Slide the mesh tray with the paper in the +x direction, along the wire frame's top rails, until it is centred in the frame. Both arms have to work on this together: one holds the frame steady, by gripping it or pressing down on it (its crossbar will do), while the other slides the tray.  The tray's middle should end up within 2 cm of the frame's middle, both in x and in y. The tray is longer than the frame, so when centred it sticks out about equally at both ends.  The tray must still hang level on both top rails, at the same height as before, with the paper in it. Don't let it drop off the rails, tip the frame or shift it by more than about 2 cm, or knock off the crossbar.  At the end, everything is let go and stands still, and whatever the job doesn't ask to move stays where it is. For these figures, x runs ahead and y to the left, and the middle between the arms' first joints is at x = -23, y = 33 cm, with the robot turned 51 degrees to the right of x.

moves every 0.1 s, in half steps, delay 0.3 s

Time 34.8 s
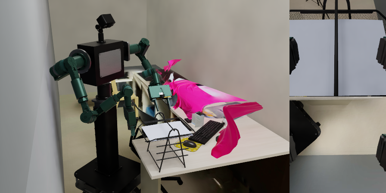C521 R481709642509600503529500404080e422671616 L536681669520571432404500471078e535664778

hold
hold
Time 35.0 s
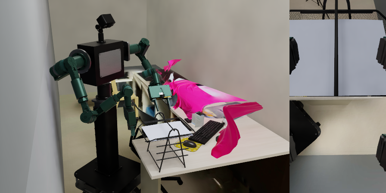C521 R481709642509600503529500404080e422671616 L536681669520571432404500471078e535664778

hold
hold
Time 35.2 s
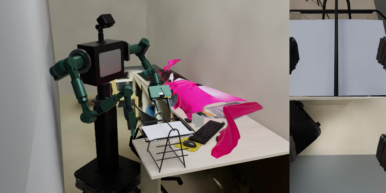C521 R481709642509600503529500404080e422671616 L536681669520571432404500471078e535664778

hold
hold
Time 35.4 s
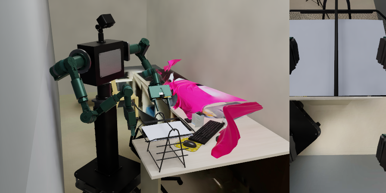C521 R481709642509600503529500404080e422671616 L536681669520571432404500471078e535664778

hold
hold
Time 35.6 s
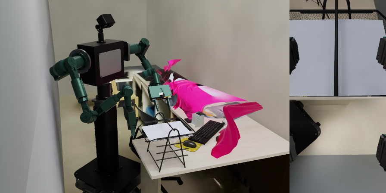C521 R481709642509600503529500404080e422671616 L536681669520571432404500471078e535664778

hold
hold
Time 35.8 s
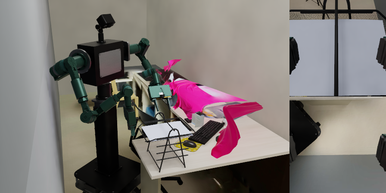C521 R481709642509600503529500404080e422671616 L536681669520571432404500471078e535664778

done
